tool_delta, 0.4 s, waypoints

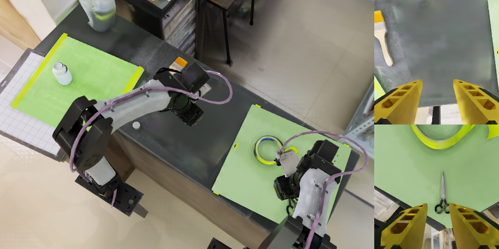R 303 939 158, 0 100 2, 96 0 28, 38. L -2 911 399, 16 97 19, 73 1 -69, 56. Camera 1009, 0 93 36, 100 0 0

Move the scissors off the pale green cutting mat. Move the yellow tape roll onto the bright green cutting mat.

R480517510500497497499 L534553507496504514491
